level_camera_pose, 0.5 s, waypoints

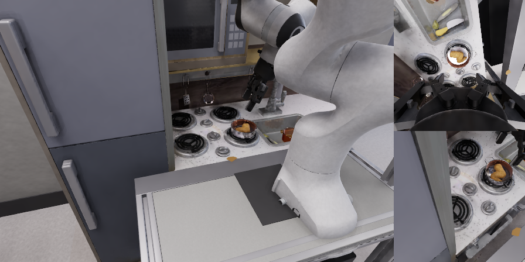R 174 373 713, -37 93 0, -8 -3 -100, 85. Camera 588, 0 57 82, 100 0 0
R543593428463593500492497400085

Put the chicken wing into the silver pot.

done
